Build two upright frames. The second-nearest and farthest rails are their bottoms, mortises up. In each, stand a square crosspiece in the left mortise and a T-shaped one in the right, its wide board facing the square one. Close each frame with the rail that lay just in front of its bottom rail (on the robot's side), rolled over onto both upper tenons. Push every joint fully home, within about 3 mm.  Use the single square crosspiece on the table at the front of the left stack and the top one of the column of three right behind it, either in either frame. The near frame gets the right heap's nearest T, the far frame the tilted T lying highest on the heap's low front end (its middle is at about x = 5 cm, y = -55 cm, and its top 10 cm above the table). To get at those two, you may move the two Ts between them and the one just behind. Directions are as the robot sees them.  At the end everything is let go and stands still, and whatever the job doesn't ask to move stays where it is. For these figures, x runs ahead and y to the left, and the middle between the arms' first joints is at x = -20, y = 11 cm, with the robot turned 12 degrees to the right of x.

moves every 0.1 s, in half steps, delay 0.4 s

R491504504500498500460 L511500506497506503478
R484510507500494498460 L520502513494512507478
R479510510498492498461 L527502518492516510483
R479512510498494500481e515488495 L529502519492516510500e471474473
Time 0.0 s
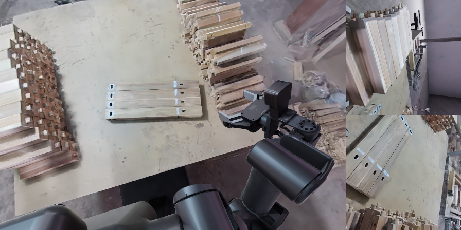C576 R543618294447558561577503564106e556633202 L341615233510526596599501490107e399634139

R479510510500492498494e516486491 L529500519492516510500e469470473
R483512504499494496500 L528504514490516508500
R480514508498494498500 L527502516492516508500
R478512507498492498500 L527502516492516508500
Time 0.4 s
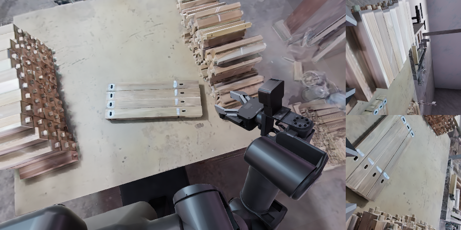C576 R540620295445559559574503567064e557633202 L344615236515530594598506482085e396632138

R480512508498492498500 L529502519492516510500
R479510510498492498500 L529502517492516510500e466476488
R479510510500492500500 L529504517492516508500e465476490
R479510510500494498500 L527504516492516508500
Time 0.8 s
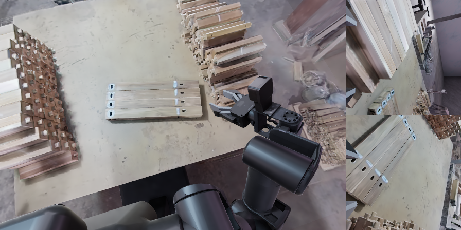C576 R536622297443560556571502570061e559631202 L349615239523537590595510471085e390628134

R479512510500494498500e509494504 L527502516492516508500
R479510510500492498500e511492506 L527502516492516508500
R480512508498492498500 L527504516492516510500
R478514507498492498500 L529504517492516510500
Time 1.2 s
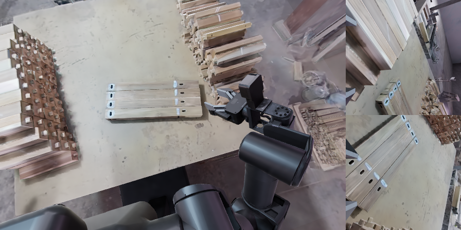C576 R532624299441561553568501574061e559631203 L354616243530544585591515461085e383624133

R477512509498492498500 L530502515492516508500
R479510510498494500500 L528502514492514508500
R481510510500494500500 L525502516492514508500
R479510510500494498500 L527502516492516508500
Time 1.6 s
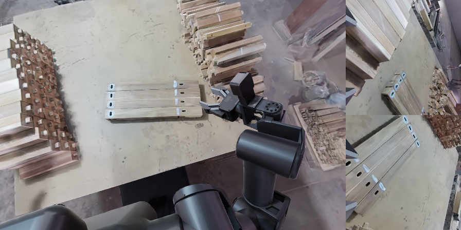C576 R528627300440562550564500577061e561630204 L359616246535550579585518450085e375620134

R479510510498492498500 L527502516492516510500
R479510510498492498500 L527502516492516510500
R479510510500492498500 L527502516492516508500
R477510509500492498500 L525502516492514508500
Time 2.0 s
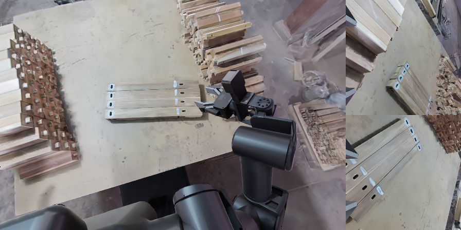C576 R524629302438563546560501580061e561630206 L364616249540557572578520441085e367616136

R479510510498494498500 L525502516492514508500e454462525
R479510510498494498500 L527500516492516508500e453460527
R479510510500492498500 L525504516492516510500
R479510510500492498500 L523504515492514508500
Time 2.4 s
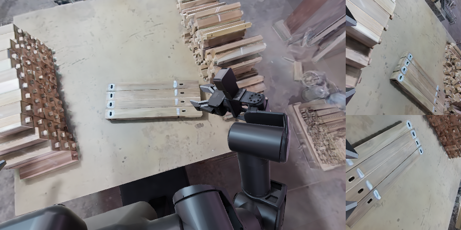C576 R520631304437564543556500583061e562630209 L369617252543564564570521431085e358611141

R479512510500492498500 L525504516492514508500
R479510510500492498500 L523502515492514508500
R479510510498494498500 L523504515492514508500
R479510510499494496500 L521506517492512507500
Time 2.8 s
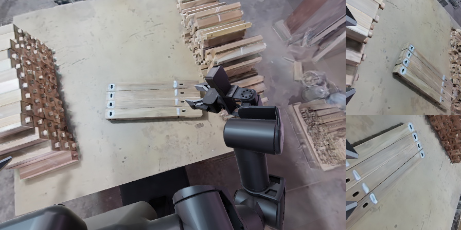C576 R516633306436566539552500586061e563629212 L375617255545570555560522423085e349604146

R479510510499492496500 L523508517492512507500
R481510510500492498500 L521506517494512507500
R479510510500492498500 L519508516494510507500
R479510510498492498500 L521510517495510505500
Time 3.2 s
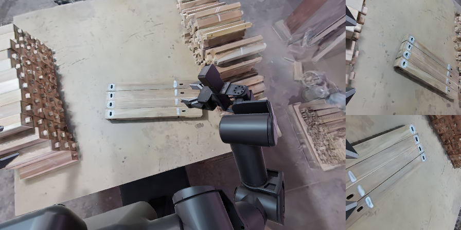C576 R512635307435567536548500588061e564629215 L379617258546575548552521417085e342597153

R477510509499492496500 L521510517495510505500
R477510509501492496500 L521512517495510505500
R477510509500492498500 L521512517493510505500
R481510510498492498500 L519512514493508505500
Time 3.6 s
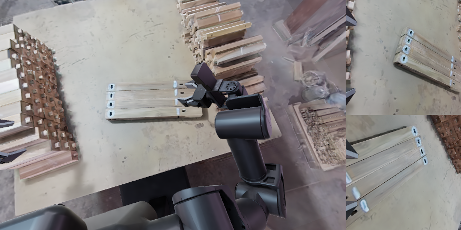C576 R508638309434568532543499590061e565628219 L384619262546579540544519412085e336587162

R481510510499492496500 L517512516495508505500
R477508509501492496500 L517514516495508503500
R478508507501492496500 L517516514495506503500
R480510508499492496500 L517518514495506503500
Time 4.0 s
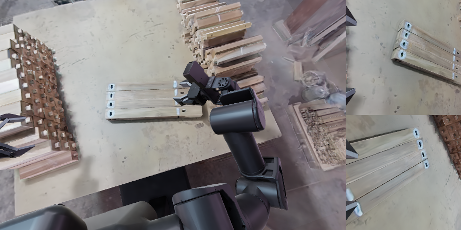C576 R503640311434570528538499593061e565627223 L388621266546582534537517409085e333576170

R479510510499492496500 L517518514495506503500
R479510512500492498500 L517518516495506503500
R479510512500492498500 L519516516495508503500
R480510508499492496500 L517514516495506503500
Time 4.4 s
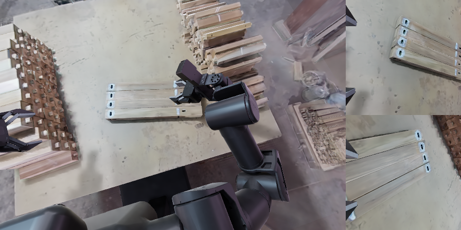C576 R499643312435572523533499595061e565626228 L392623269545584530532516406085e332565178

R480508508501492496500 L517514516497504503500
R479508510501492496500 L517516516498504502500
R479510510499492496500 L519516516496506499500
R479508510501490496500 L517518518
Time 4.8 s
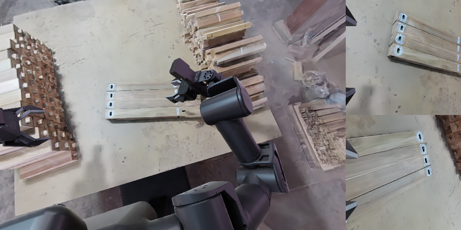C576 R495645314435573519527499596061e565625233 L396626272545586525527514405085e333558186

R479508510501490496500 L517518518498504502500
R479510510499492496500 L517518516498504502500
R479510510499492496500 L519516516498504502500
R482508508501492496500 L517516516496504501500
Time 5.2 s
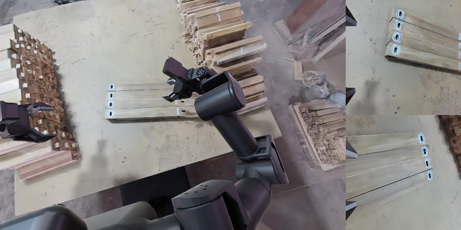C576 R491647315436575515521499598061e564624238 L400629276545587522524512404085e335553195

R482508508501492496500 L517516516
R482508508499492496500 L517516518498504500500
R482508508499492496500 L519518516
R482508508501492496500 L517518518498502500500
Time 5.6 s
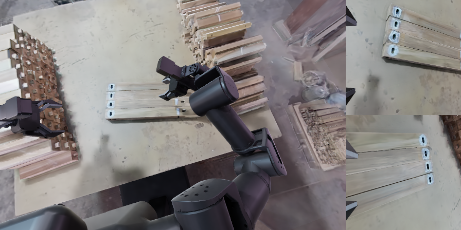C576 R487649317437577511516499599061e563623242 L403633279544588519521510403085e337551202

R482508508501492496500 L517518516498502500500
R482508508499492496500 L517518516498502502500
R482506508499494496500 L517518516498504500500
R484506507501494496500 L517518518
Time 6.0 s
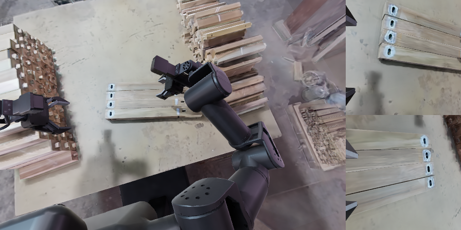C576 R483651318439579507510499599061e561622247 L406636282545588517519509402085e340551209

R485506505500494498500 L515520518498502500500
R485506505498494498500 L517518516
R487504505 L517518516
R489502506500496498500 L517518516498502500500
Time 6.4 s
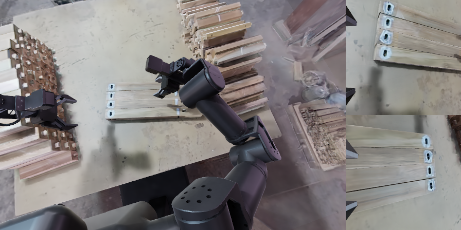C576 R480653319441581504505499600061e559621251 L410640286545588515517508402085e342551215

R489504504500494498500 L519518516
R489504504 L518518518498502500500
R489504504500496500500 L517518516498502500500
R489502504 L515518516498502498500
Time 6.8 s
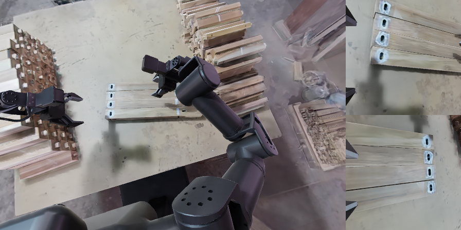C576 R477654320442582502502499600061e557621253 L413643289545588513516507401085e345553221

R491502502500498498500 L517518516498502498500
R493502503 L517520516498502500500
R493502503500496500500 L519518516498504500500
R493500503 L517518516
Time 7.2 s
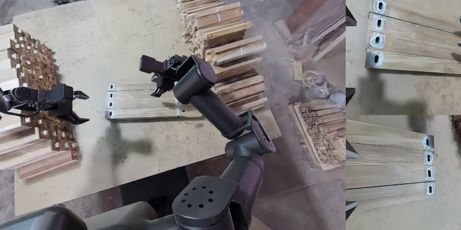C576 R475655321443582500499499600061e556621255 L416647292545588512514506401085e348554227

R493500503 L517518518498502500500
R494502501500498498500 L517520518
R494502501 L517518518498502500500
R493500503498498500500 L517518516
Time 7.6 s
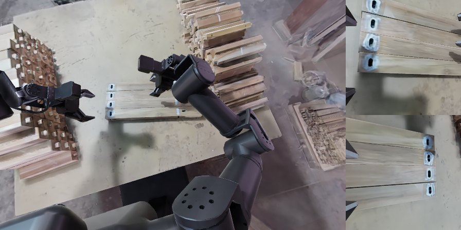C576 R474656321443582499497499600061e555621256 L419651295546588510513504401085e351557231

R495500503 L510510508
L510510508498502498500
R496500499500498500500 L510510512
R496500499 L512514513
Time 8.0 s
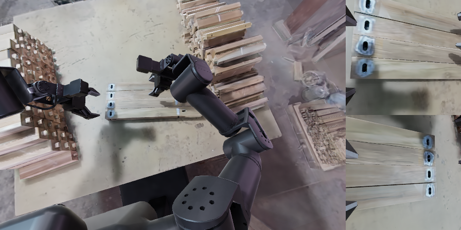C576 R473656322444583498496500600061e554621257 L422655299546589508511503401085e355560236

R496500501 L512512511
L510510508498502500500
R498502502 L510508508
R498502502500498498500 L508508510
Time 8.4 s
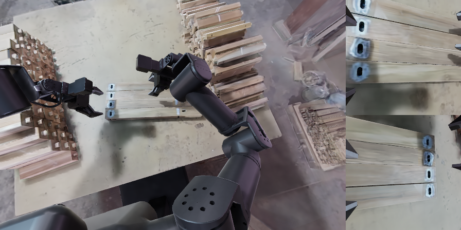C576 R473656322444583497496500600061e554621258 L424657301546588507511502401085e357562238

L508508508
L507506506
R498500500 L507506506
L507506508
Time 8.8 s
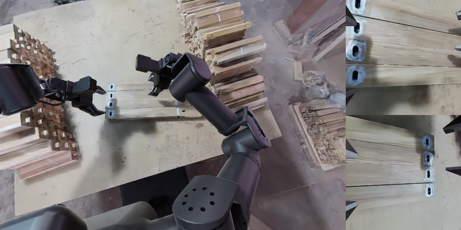C576 R473657322444583497495500600061e553621258 L426659303547588506510501400085e359563241

L505504505500502500500
L505504505
L503502503
L503502503
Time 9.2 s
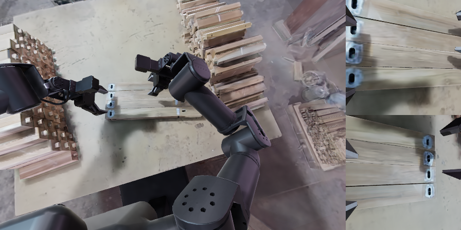C576 R472657322445583497495500600061e553620258 L427660304547588506510501400085e360565242

L503502503
L505504503
L505504503
L505502503
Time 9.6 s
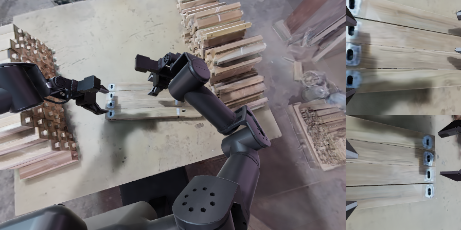C576 R472657322445583497495500600061e553620258 L428661305546588505509501400085e361565243

L503502505
L503502505498502500500
L503502503
L505502505
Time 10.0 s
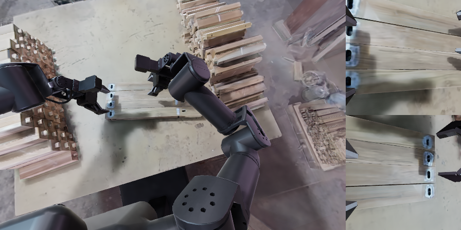C576 R472657322445583497495500600061e553620258 L428662305546588505509501400085e362566243

L505504503
L503504503
L503502503
hold
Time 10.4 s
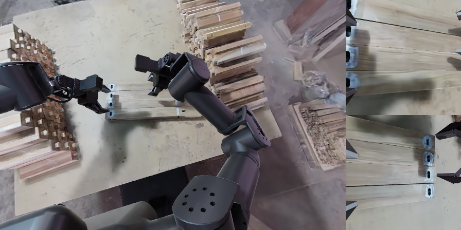C576 R472657322445583497495500600061e553620258 L429662306546588504508500400085e363567244

hold
hold
hold
R496506501 L502510500
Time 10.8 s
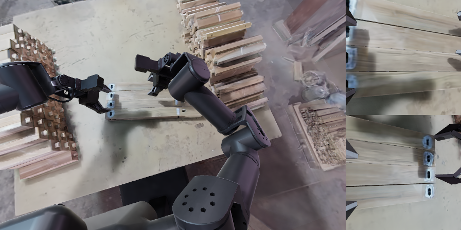C576 R472657322445583497495500600061e553620258 L429663306546588504508500400085e363567245

R494510501 L502520498
R491512502 L503526497
R493512503 L501526496
R494512501 L499526496
R494510501 L499526496
R494510501 L499522496
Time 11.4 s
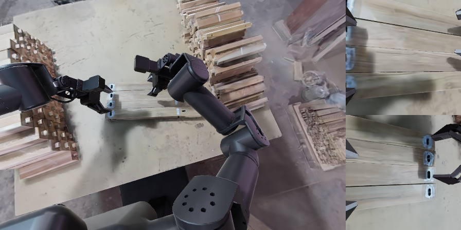C576 R471658322445583497495500600061e552621259 L430665306547588504508500400085e364569245

R494510501 L498520498
R496510501 L490518498
R496508501 L480516496499498504500
R496508501 L474516496497496505500
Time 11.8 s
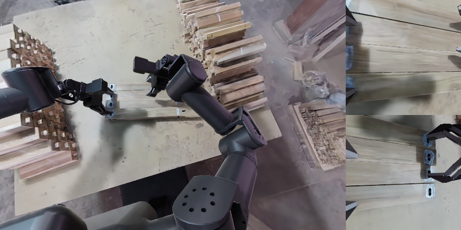C576 R470660322445583497495500600061e551622259 L430669306547588504508500400085e364572246

R496508501 L466518495496496507500
R496506501 L458518495496496507500
R498506502 L450518493499496506500
R498506502 L444518494499496506500
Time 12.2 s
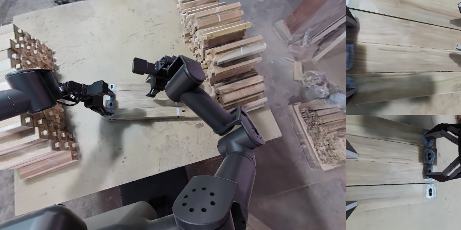C576 R469662322445583497495500600061e550622259 L430671305547588504508500400085e364573246

R498506502 L446518492496496507500
R496506501 L448518493496496507500
R498506502 L446518492497496505500
R498504502 L458506495499496506500
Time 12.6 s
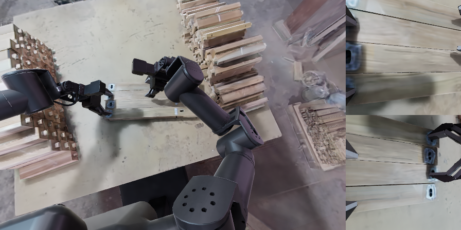C576 R468663322445583497495500600061e550623258 L427671305547588504508500400085e363573245

R498504502 L472496498499498504500
R498504502 L486486499
R498504502 L492480500
R498504502 L499476506500500498500
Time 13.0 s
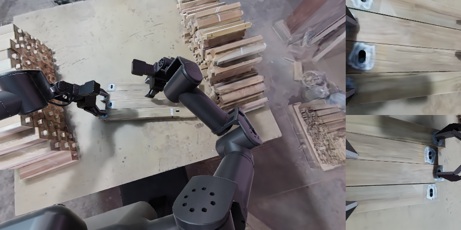C576 R468664322445583497495500600061e549623258 L422671305547588504508500400085e361572243

L500476510
L497486512
R500502502 L495492515502502498475
L492494517500502498475
